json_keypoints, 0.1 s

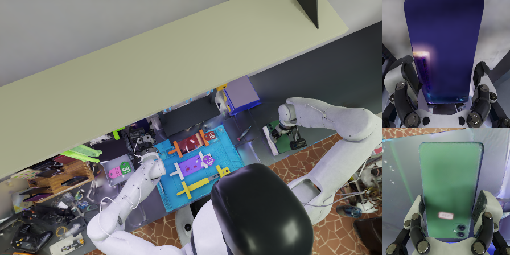R 241 -441 74, -31 2 -95, 9 100 0, 86. L 583 191 128, 98 -8 -20, -8 -100 -1, 88. Camera 190 89 1228, 24 -11 -96, -41 -91 0
{"right": {"points": [277.3, -443.8, 188.6, 235.9, -493.8, 74.6, 245.2, -388.3, 74.2]}, "left": {"points": [465.6, 200.5, 152.4, 578.4, 137.6, 127.9, 587.0, 245.0, 128.5]}}

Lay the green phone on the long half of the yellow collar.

{"right": {"points": [274.3, -424.8, 188.5, 230.5, -462.0, 74.5, 245.0, -376.1, 74.2]}, "left": {"points": [465.6, 200.5, 152.8, 577.9, 131.2, 128.2, 587.5, 251.3, 128.8]}}
